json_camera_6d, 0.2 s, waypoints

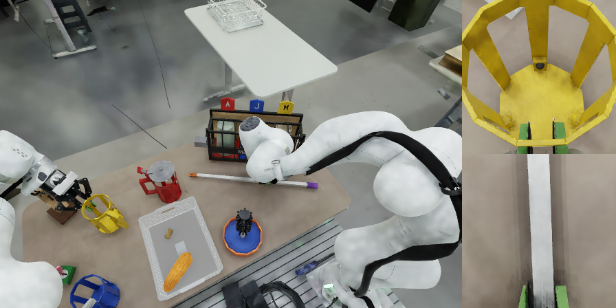R 147 109 1068, 27 60 76, -11 80 -59, 14. L -490 185 893, 57 67 48, -39 74 -55, 17. Camera 943, 0 -60 -80
{"right": {"position": [0.147, 0.109, 1.068], "rotation": [0.958, -0.076, -0.277, -0.109, 0.798, -0.593], "gripper": 0.014}, "left": {"position": [-0.490, 0.185, 0.893], "rotation": [0.722, -0.124, -0.680, -0.393, 0.736, -0.551], "gripper": 0.017}}

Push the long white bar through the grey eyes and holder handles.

{"right": {"position": [0.147, 0.100, 1.056], "rotation": [0.958, -0.075, -0.277, -0.109, 0.798, -0.593], "gripper": 0.000}, "left": {"position": [-0.490, 0.186, 0.893], "rotation": [0.730, -0.126, -0.671, -0.384, 0.737, -0.556], "gripper": 0.000}}
